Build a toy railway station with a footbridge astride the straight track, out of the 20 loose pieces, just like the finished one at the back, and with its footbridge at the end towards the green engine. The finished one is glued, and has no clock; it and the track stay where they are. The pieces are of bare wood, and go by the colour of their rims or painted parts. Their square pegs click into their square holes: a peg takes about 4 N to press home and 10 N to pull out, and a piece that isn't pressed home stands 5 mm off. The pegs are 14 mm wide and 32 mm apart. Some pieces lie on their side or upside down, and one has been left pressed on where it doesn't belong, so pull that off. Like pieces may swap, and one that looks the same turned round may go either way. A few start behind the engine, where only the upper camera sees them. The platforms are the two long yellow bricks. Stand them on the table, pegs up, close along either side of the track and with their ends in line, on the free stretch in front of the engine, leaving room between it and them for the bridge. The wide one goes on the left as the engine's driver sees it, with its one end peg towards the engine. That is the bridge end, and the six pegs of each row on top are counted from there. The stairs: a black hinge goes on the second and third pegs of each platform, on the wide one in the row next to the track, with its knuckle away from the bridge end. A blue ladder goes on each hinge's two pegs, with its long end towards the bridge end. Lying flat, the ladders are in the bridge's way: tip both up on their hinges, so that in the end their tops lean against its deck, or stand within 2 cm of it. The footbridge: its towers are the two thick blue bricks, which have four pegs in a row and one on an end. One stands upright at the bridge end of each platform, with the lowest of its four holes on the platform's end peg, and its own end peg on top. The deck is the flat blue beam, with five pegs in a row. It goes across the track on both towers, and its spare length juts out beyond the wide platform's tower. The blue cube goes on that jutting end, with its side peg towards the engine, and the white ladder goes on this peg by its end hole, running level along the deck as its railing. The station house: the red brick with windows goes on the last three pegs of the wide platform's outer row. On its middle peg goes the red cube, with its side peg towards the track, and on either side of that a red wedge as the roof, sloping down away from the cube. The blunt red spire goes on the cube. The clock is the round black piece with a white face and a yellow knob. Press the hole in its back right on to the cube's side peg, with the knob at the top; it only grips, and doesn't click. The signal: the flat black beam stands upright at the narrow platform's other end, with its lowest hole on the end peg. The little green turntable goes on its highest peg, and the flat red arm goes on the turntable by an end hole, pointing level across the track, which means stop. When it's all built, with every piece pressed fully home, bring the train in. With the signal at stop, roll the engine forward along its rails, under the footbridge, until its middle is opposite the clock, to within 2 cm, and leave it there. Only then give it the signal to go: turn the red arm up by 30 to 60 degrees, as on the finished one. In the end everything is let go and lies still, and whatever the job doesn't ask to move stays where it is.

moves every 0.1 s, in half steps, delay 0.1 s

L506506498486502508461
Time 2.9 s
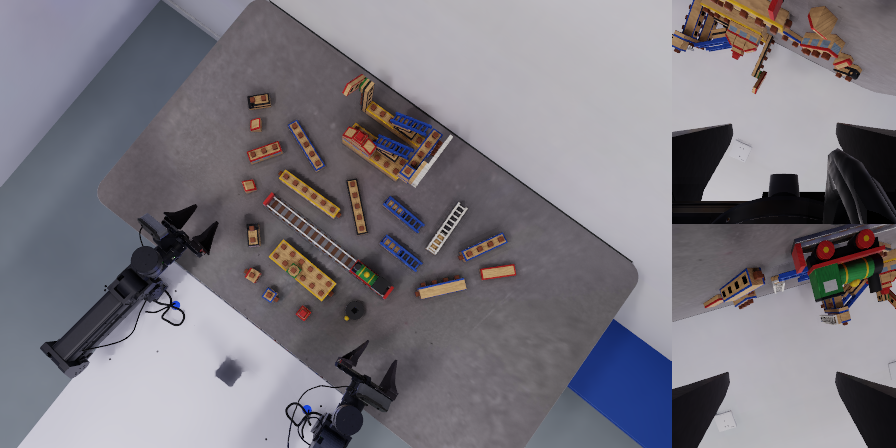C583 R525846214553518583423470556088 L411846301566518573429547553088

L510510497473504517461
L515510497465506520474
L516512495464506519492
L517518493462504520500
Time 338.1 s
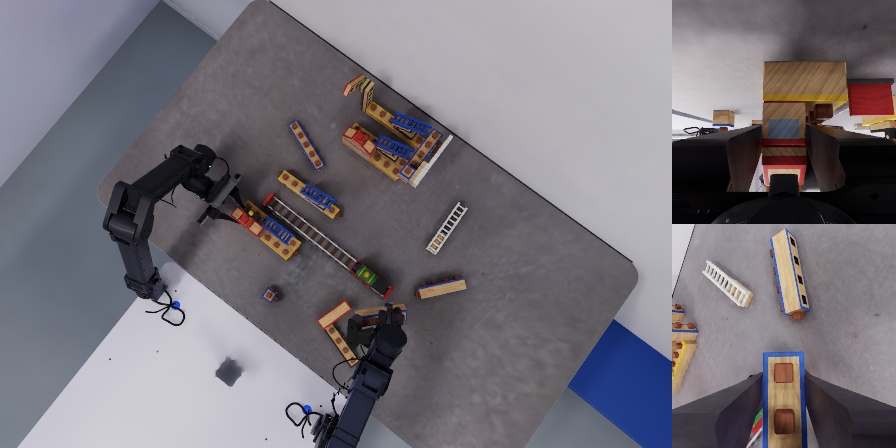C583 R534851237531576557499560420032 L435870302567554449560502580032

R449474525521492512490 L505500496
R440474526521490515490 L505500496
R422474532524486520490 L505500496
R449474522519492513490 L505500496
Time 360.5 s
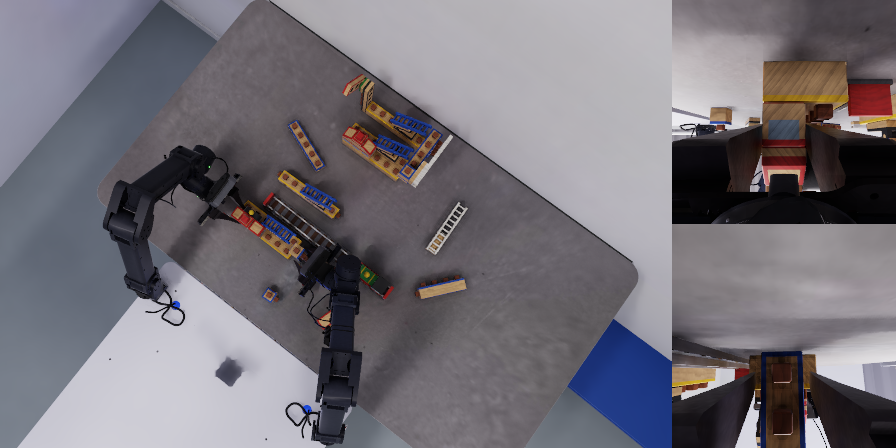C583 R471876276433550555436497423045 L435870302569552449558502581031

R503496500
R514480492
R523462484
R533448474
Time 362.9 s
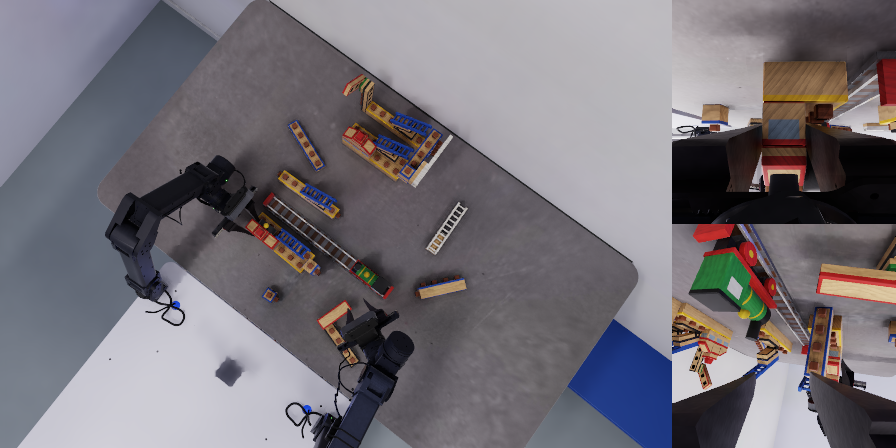C583 R509845242470559575415519451045 L445870293565555448561502579032

R502494496 L496498501
R506492495 L497498502
L497498502
R502504499 L497500502
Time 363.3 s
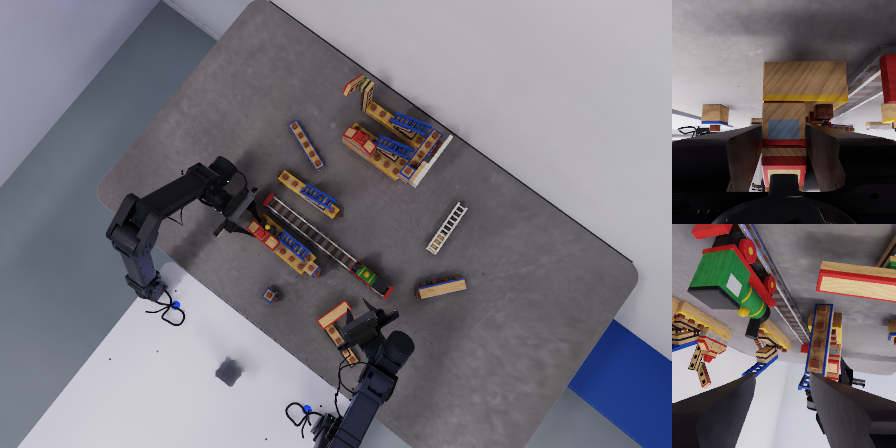C583 R509844242470558576415519451045 L446870293565554447562502578032

L497500502
L497498502
L497498502
L497500502
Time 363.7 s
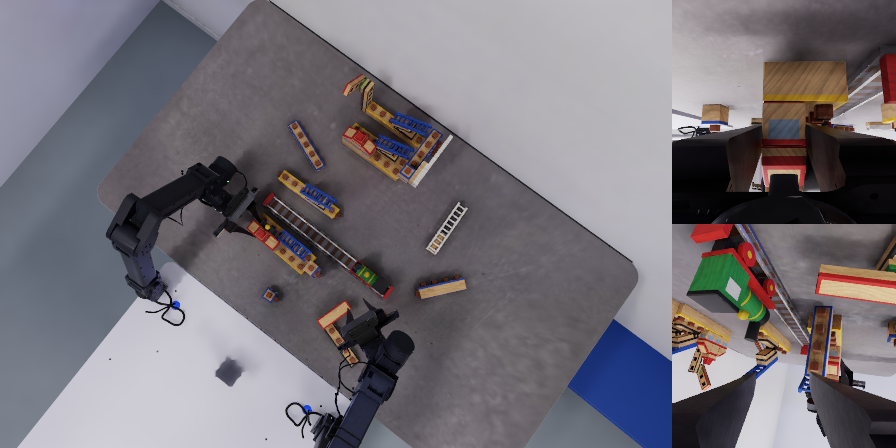C583 R509845242470559575415519451045 L446870293565554447562502578032

L497500502
L497500502
R517496483501510494500 L500490503497498500490
R534492465503520488500 L501482502495498496490
R549488452503528483500 L513482501496494495490
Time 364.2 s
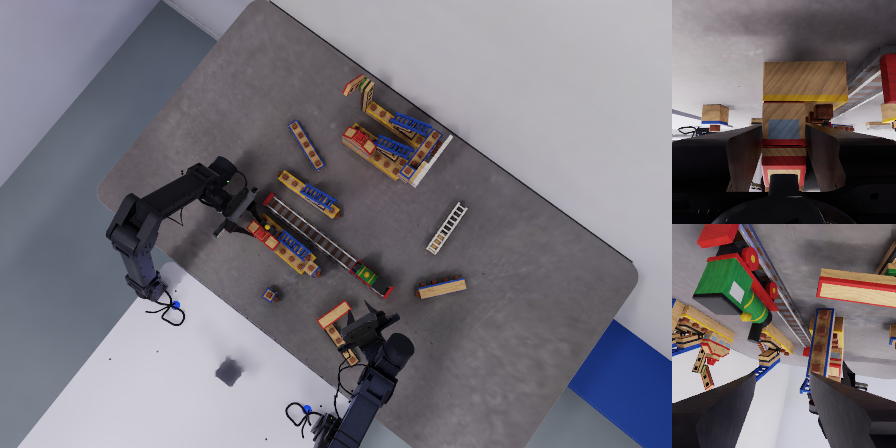C583 R511845240475559577414522455045 L446870293565555447562502578032

R554488448501532482500 L526480501497492492490
R537494463501524487500 L527480500497494492490
R538494460501524487500 L527480513499494491490
R546492452501530484500 L525482521499494491490
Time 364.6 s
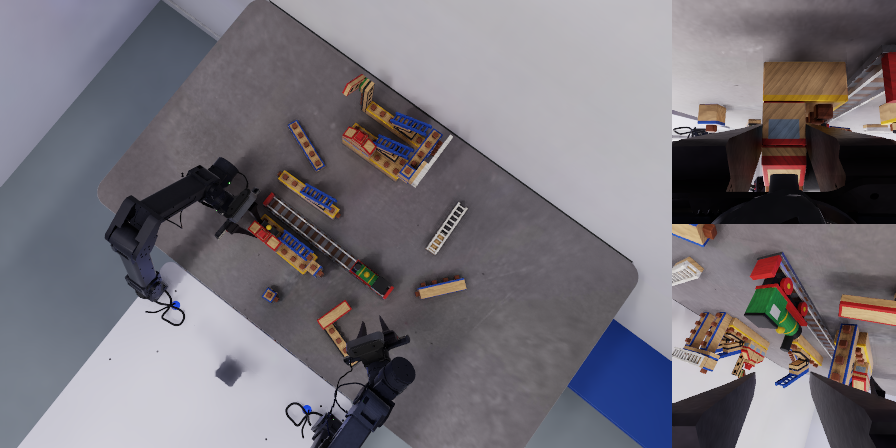C583 R519842232495558581410533471045 L447870292565556449560502580032

R537492463501522487500 L524482520499494491490
R537494463499524488500 L520482518499494491490
R541492455498528487500 L518482514500496490490
R535492463499524488500 L517482513499496488490
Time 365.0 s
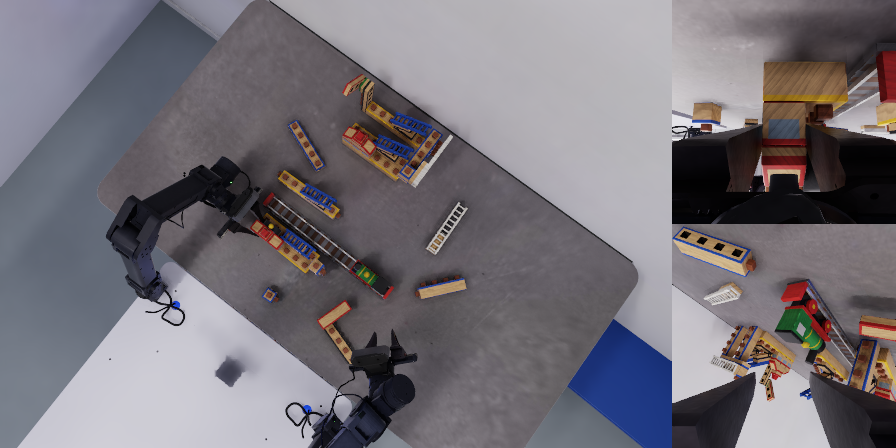C583 R527840225514557581410542486045 L448870293565556449560503580032

R531494468499520491500 L514488512499496491490
R529496469500520493500 L510492510500498493490
R529494469500520493500 L507498507499498496490
R524494475498516494500 L504500505
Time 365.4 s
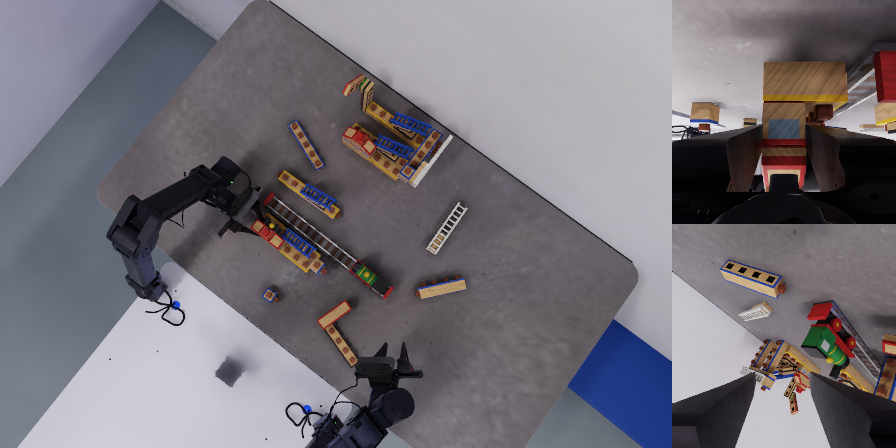C583 R533839218529556578412548498045 L448870293566555449559503580032

R515496484499510496500 L505498506500498497490
R512496486499508498500 L505498506
R511496487499508498500 L505500506
R511496487498508497500 L505500506
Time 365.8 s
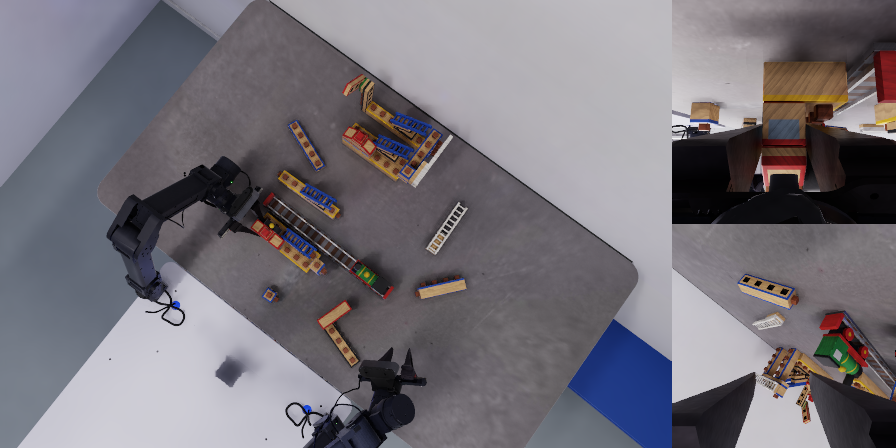C583 R536839215535556575413550504045 L448870293566555449559503580032

R512492486499508496500 L505498506
R513492488499508496500 L505498506
R513494488500508497500 L504498505
R509494491500506497500 L505498506
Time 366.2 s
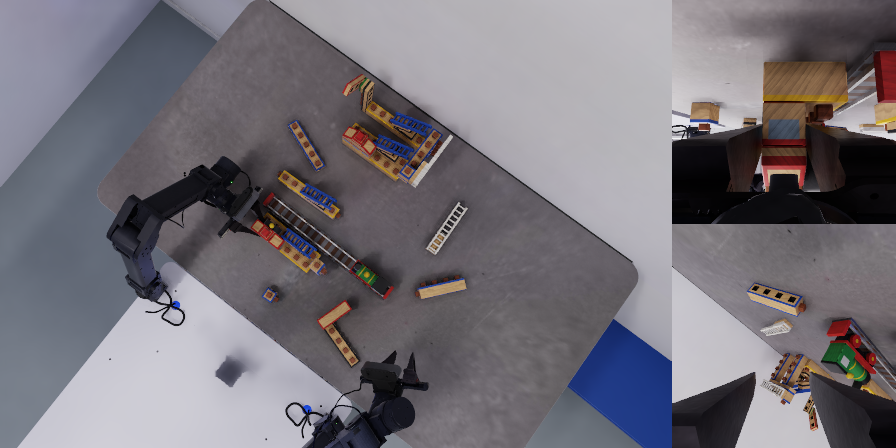C583 R538838213540556573414551507045 L448870293566555449559503580032

R504494495 L505498506
R502496499 L505500506
L505500506
L504498505
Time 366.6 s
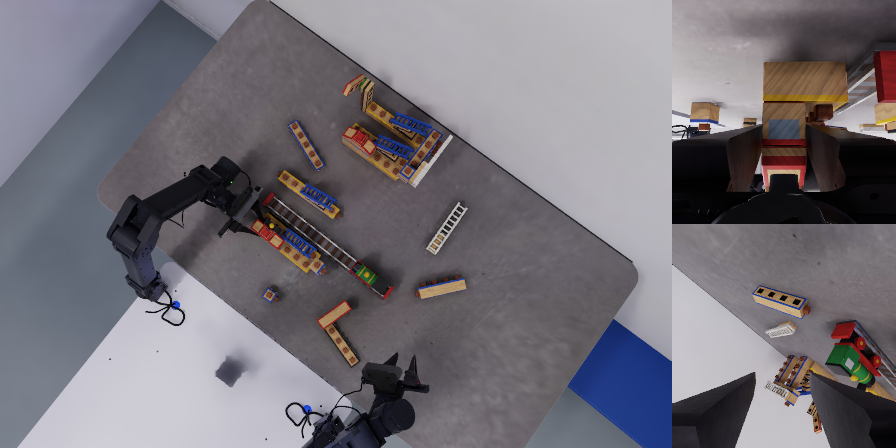C583 R539838212542556572415552509045 L448870293566555449559503580032

L505498506
L505500506
L505498506
L505498506
L505500506
L505498506
L504498505
L505498506
L505500506
L506490505499498496490
L511482505498498494490
L516482508499496491490
L521482512500494490490
L518482511501494492490
L513482508499496491490
L510482507499498491490
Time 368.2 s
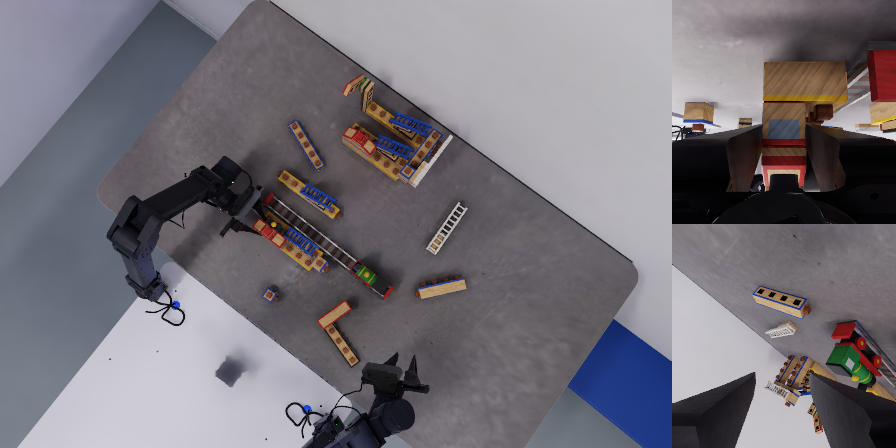C583 R539838212542556572415552509045 L450870294567555450558503581032

L506488505500498493490
L504492502499498496490
L501498502499498498490
L501500502
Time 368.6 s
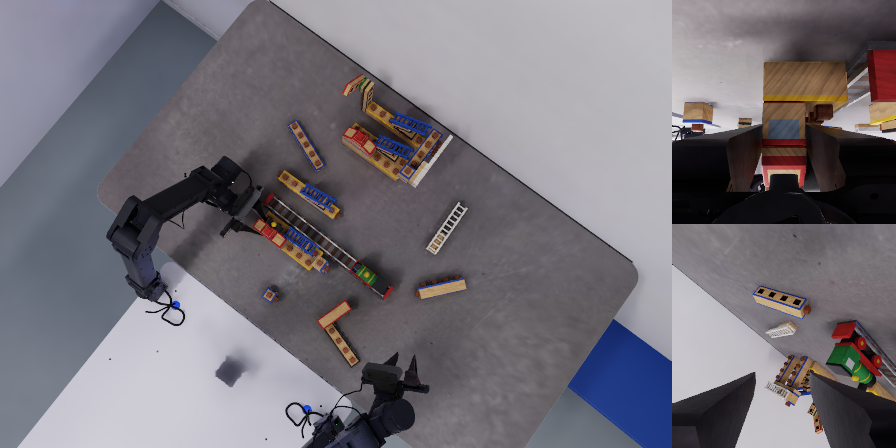C583 R539838212542555572415552509045 L450870294567555451558503582032

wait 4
L504490502
L506482501498498494490
L505484496496500495490
L503486493495502496490
L504486495495502496490
L504486495495502496490
L502492496
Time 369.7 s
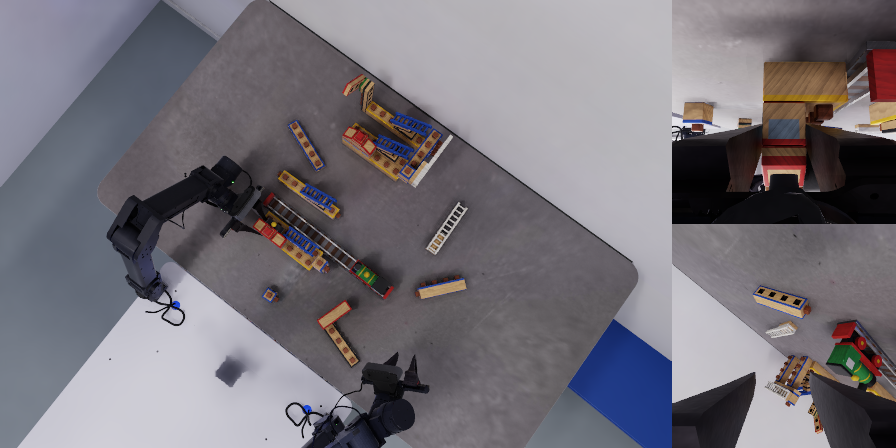C583 R539838212542555572415552509045 L450870294567555450558503581032

L500496500499500498490
L501500502
hold
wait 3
R510510510488492497516 L500498500499498498514
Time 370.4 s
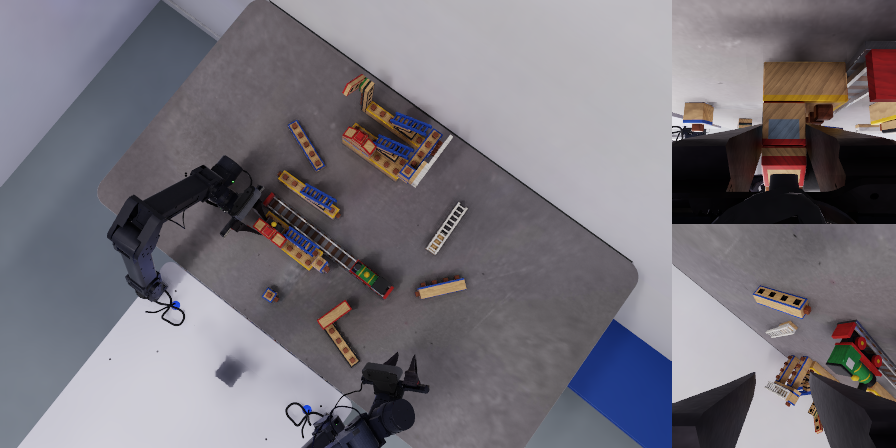C583 R539838212542555572415552509045 L450870294567555450558503581032

R521520522475486493516 L500498500499498498510
R524526530467480489509 L497496502497498500508
R524526530466478487500 L500484503
R523526528467476485500 L490470510
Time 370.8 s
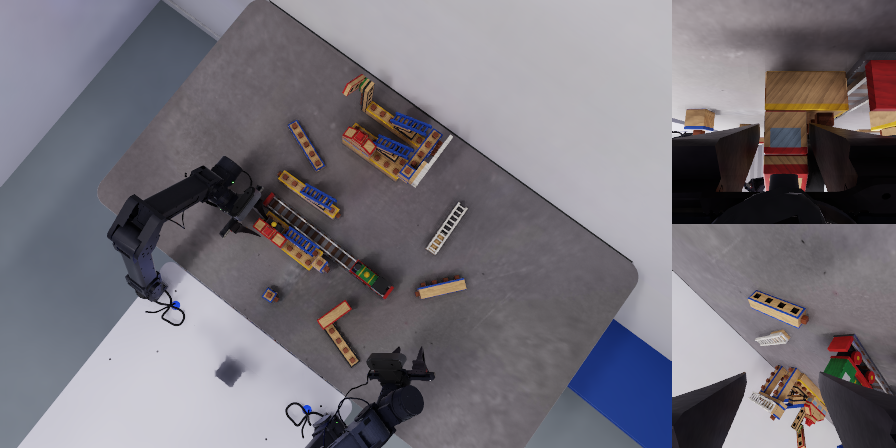C583 R543840217538563567417556495060 L449872295566557451558503581040

R522530526465474486500 L483452515
R520528525468476486500 L475434520493492493500
R516524523471478487500 L469422525490486490500
R512520516477482489500 L474428522489484488500
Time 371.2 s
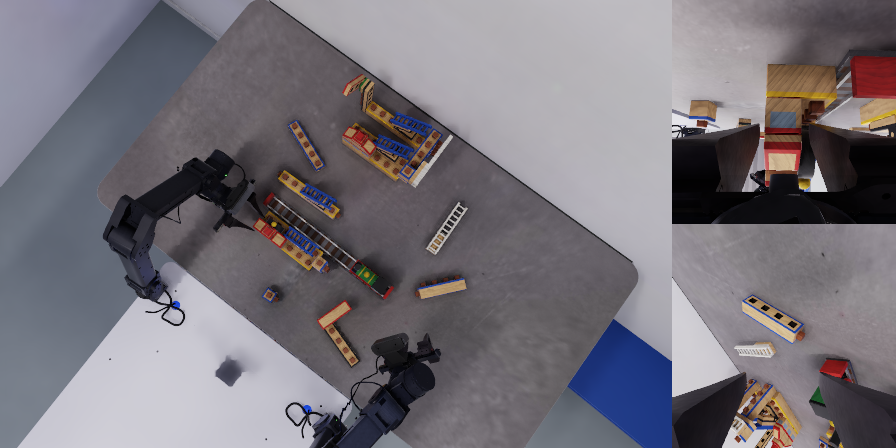C583 R547845222535573559425559472060 L444866299567558453555505583040

R512520516479480491500 L475428523485478483500
R513522518477480489500 L474422526483474480500
R512520516479482491500 L477426526483474480500
R512520516479482491500 L476426525484474482500
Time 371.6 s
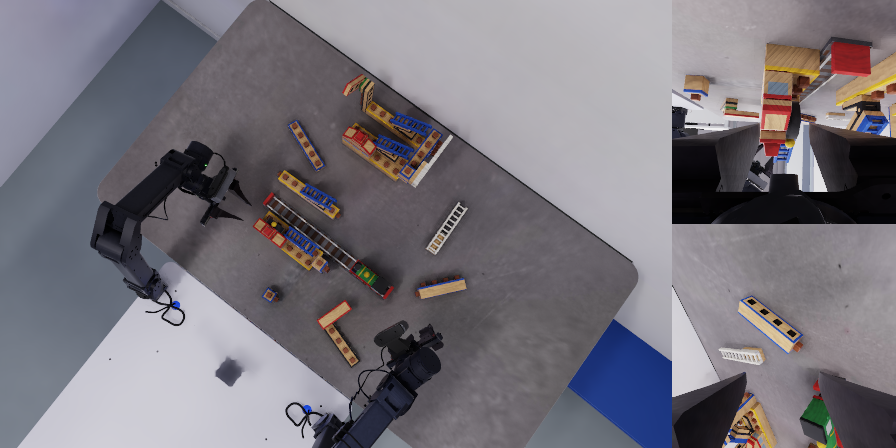C583 R550848226534578553433559456060 L438857305575552459544507590040

R515520517480480490500 L473422527487474482500
R512522516480480490500 L471418531489472481500
R513522518477478489500 L468420528501474484500
R515522521476478488500 L462422525512476489500
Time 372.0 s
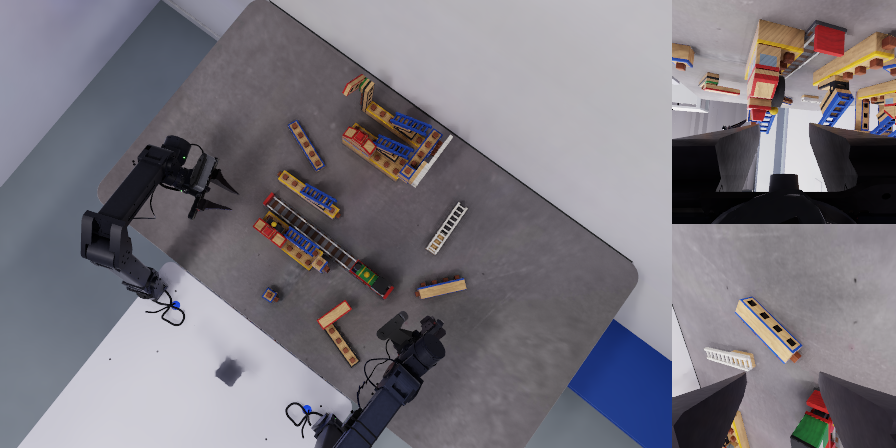C583 R553851230534581548442558443060 L431847311583547470529509595040

R511522515479480491500 L470434520514482492500
R512524516476478490500 L476456508520488500500
R516526523473474487500 L480468500529494509500
R519530526469472485500 L480474497537496513500
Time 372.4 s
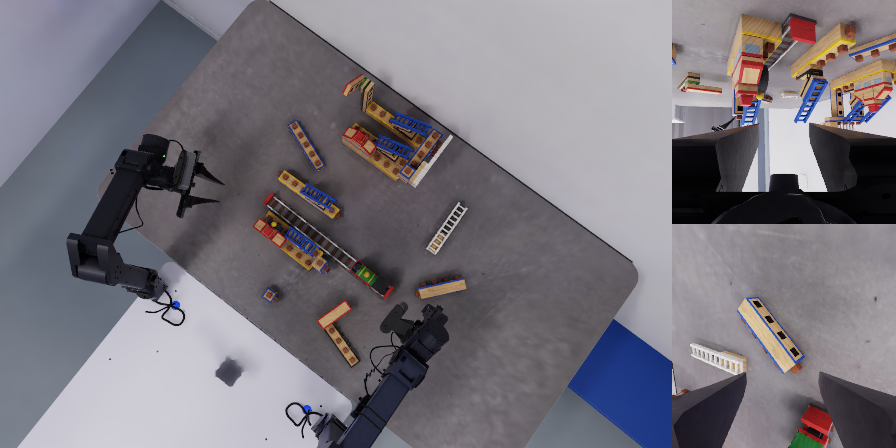C583 R557853235535584542455554429060 L424839314585551484520497598040

R519532523468472484500 L483482493538498515500
R520530525468470484500 L484486492536498516500
R520530525468470484500 L487486492536500516500
R520532525468470486500 L487488492538498515500
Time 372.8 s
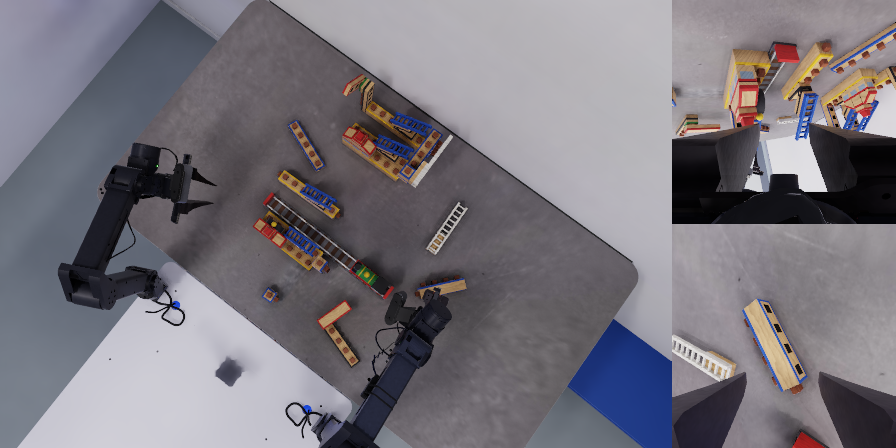C583 R561857241538586534474545415060 L420837313576565499521476595040

R519532523468470486500 L486488491537498513500
R519534523467470485500 L489488491538498512500
R519532523467470485500 L489488491539498513500
R518532521468472486500 L489488491538498512500
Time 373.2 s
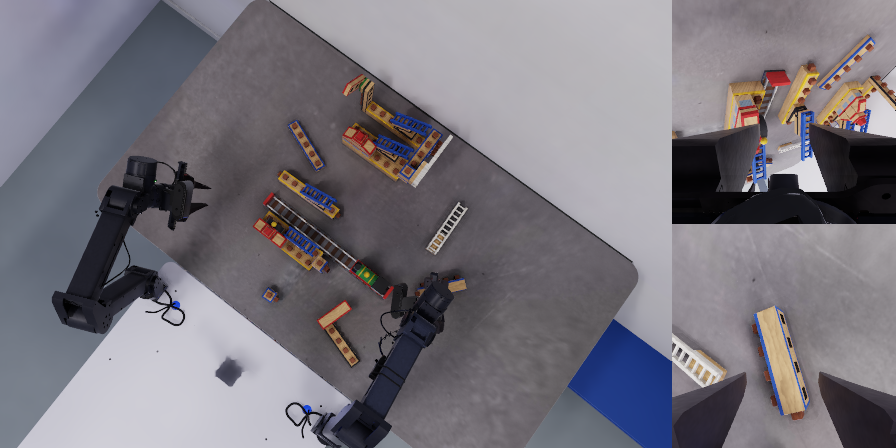C583 R566861247542587526494531405060 L416838312567572517524457587040

R516528515470476490500 L491488491533498508500
R511526509475480493500 L495490494525500504500
R506526505479484495500 L498488494521500502500
R504526502483486497500 L501488494517500500500
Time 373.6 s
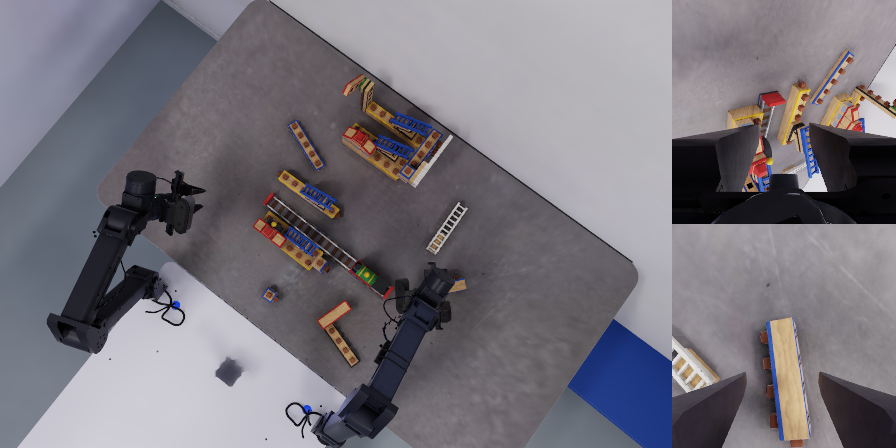C583 R570864251546586520508519402060 L413838311559574533527444578040

R504526502483488497500 L503486493516502498500
R504524502486490498500 L504488492515502497500
R502524503486490498500 L503486490515502497500
R502524503486490498500 L504486492513502498500
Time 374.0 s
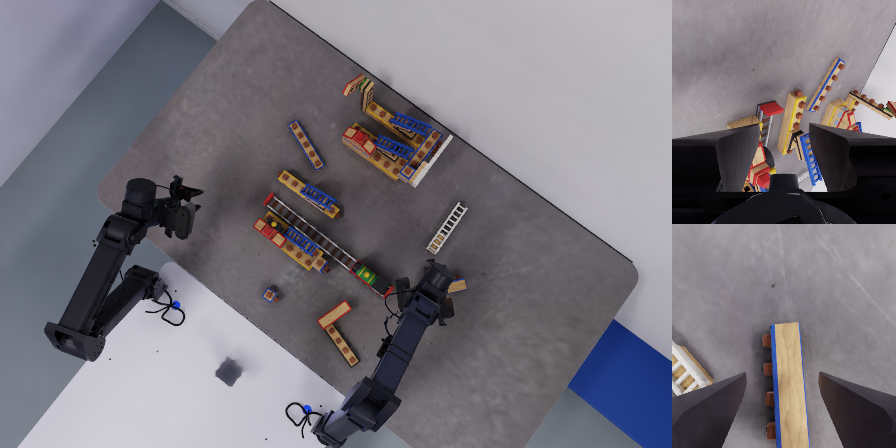C583 R571867253547586518514512402060 L412838310556573540528438573040

R502520499490494500500 L505486494509502496500
R499516496491496501500 L508488494505502494500
R498514494494498502500 L510486493503504493500
R497514492492498503500 L510486493501504492500
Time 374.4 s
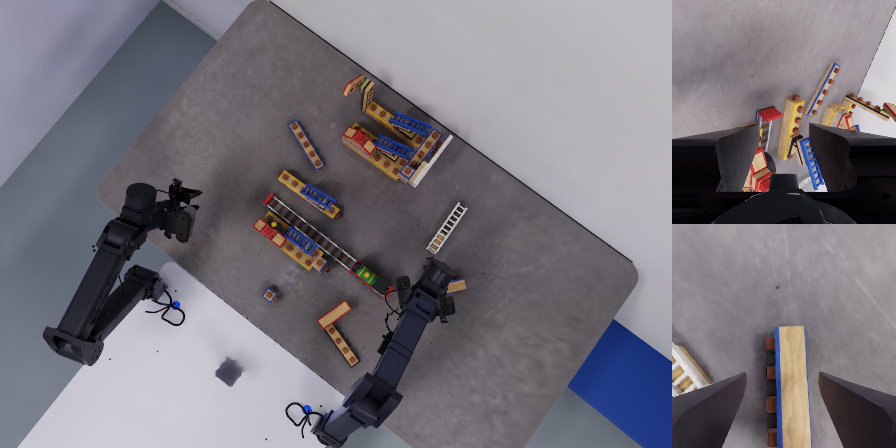C583 R572868254548586517517510402060 L411838310554572544529435571040

R496516491492498503500 L510486493501504492500
R496516491492498503500 L508488494500504493500
R497512492494498502500 L506492498
R495508494 L504494499
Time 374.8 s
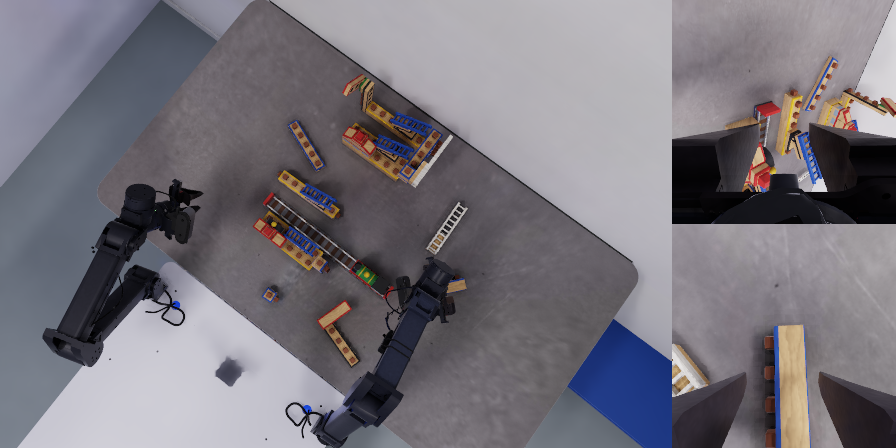C583 R572869254548586516518508402060 L412837309556570544528434570040

R496506495
R498504497
hold
hold
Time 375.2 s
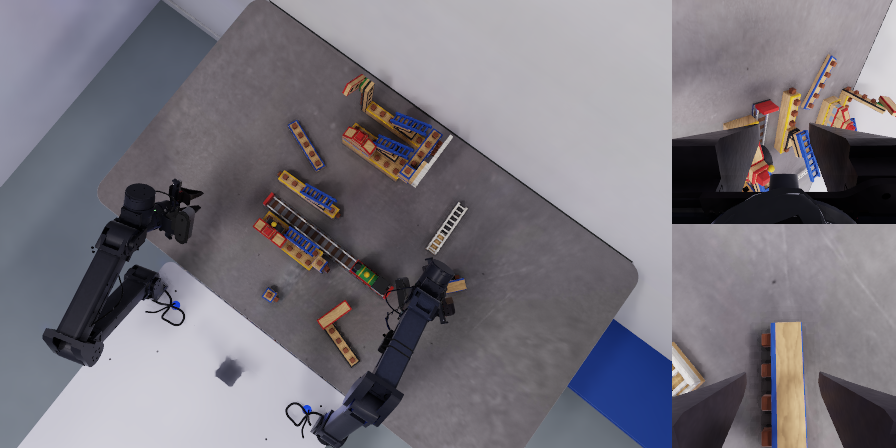C583 R571869253547587515518507402060 L412836309557570544528434570040

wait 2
R504518502497498500500
R506532505496496498500
R509536509496496498500
R509526509498496497500
R507512507
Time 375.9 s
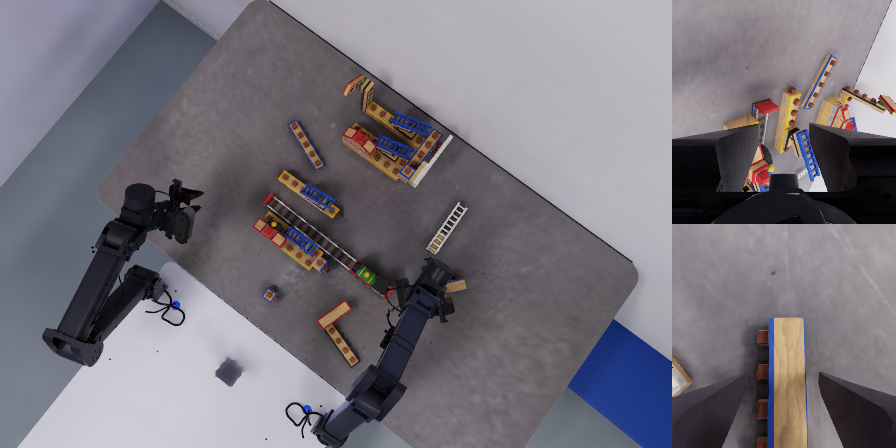C583 R572875253547587513520504402060 L412836309557570543528434570040

R506508505
R505512504
R505516504
R504516502
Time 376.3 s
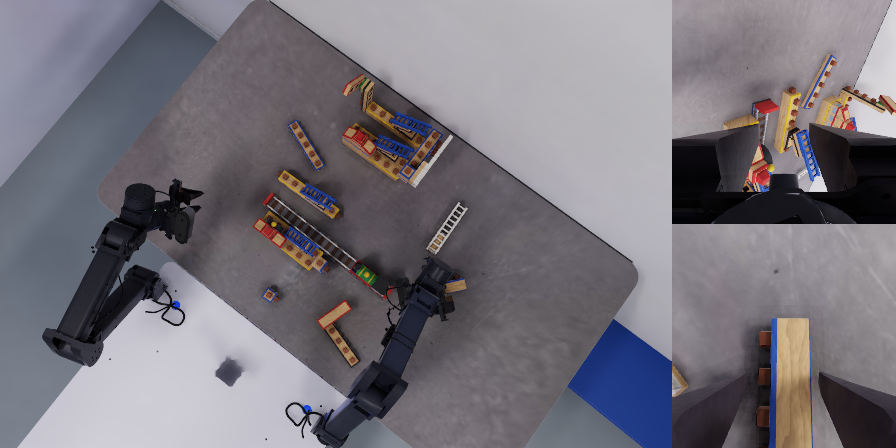C583 R572878254547587513521503402060 L412836309557570543528434570040

R504514502
R507512503
R505508504502500499460
R504502502502500499460
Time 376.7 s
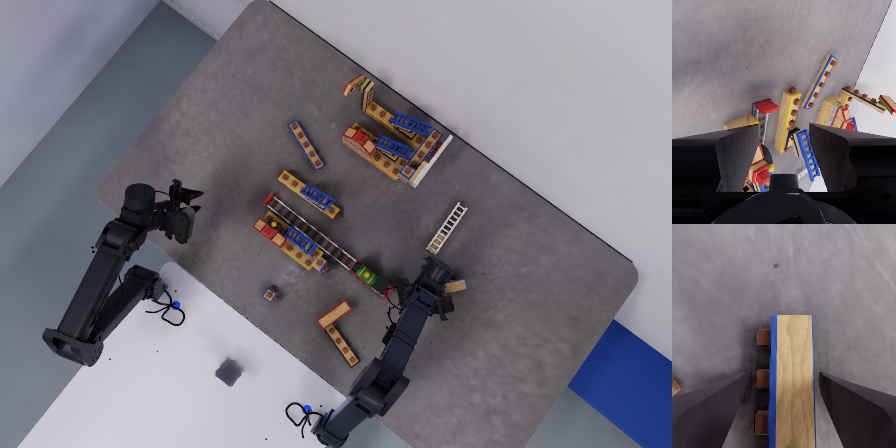C583 R573880254548587513521503402053 L412836309557570543528434570040

R503498500503500500460
R503498500502500499460
R503500500502500499460
R503498500502500499460
